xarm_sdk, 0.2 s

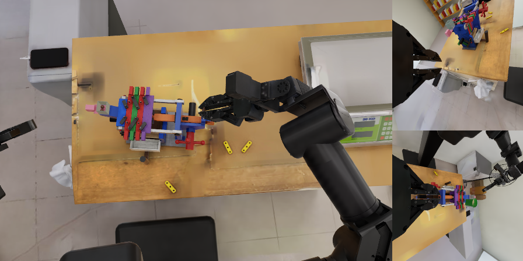R 438 -222 268, 9 71 -69, 99 -13 0, 10. L 438 254 220, 49 -31 -82, -11 91 -41, 20. Camera 206 -187 1113, 21 -1 -98, -6 -100 0
right.set_servo_cartesian([438.3, -222.3, 267.6, -179.8, -46.1, 82.6])
right.set_gripper_position(82)
left.set_servo_cartesian([437.8, 253.8, 219.7, -153.6, 24.1, -161.5])
left.set_gripper_position(169)

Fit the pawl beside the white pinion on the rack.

right.set_servo_cartesian([439.2, -224.1, 256.8, -180.0, -45.1, 82.2])
right.set_gripper_position(0)
left.set_gripper_position(172)
